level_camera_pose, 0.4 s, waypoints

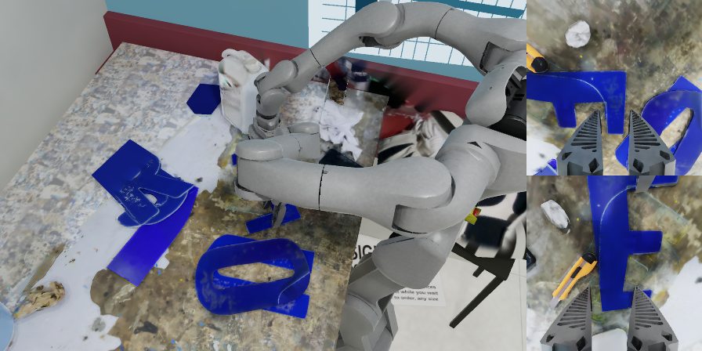R 8 1176 982, -5 99 14, -96 -1 -29, 93. L 30 1178 748, -17 98 -6, 34 0 -94, 66. Camera 1210, 0 79 61, 100 -1 0
R502794496495599514404499471093 L507795437483598494534500406066

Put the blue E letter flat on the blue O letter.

R502794496495599514404499471094 L508799436484599494534500406067
